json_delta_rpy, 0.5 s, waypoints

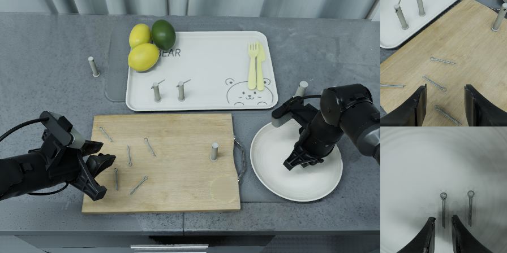R 333 -223 30, 3 1 -100, 64 -77 1, 14. L 278 182 138, 54 -52 -66, -69 -72 0, 31. Camera 5 11 705, 51 2 -86, 3 -100 -1

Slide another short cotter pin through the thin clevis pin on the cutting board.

{"right": {"position": {"x": 1.2, "y": 1.1, "z": -11.8}, "rotation": {"roll": -0.2, "pitch": 1.0, "yaw": -0.1}, "grip": 0.13}, "left": {"position": {"x": -0.8, "y": -0.5, "z": -0.5}, "rotation": {"roll": 0.4, "pitch": 0.9, "yaw": -0.3}, "grip": 0.32}}
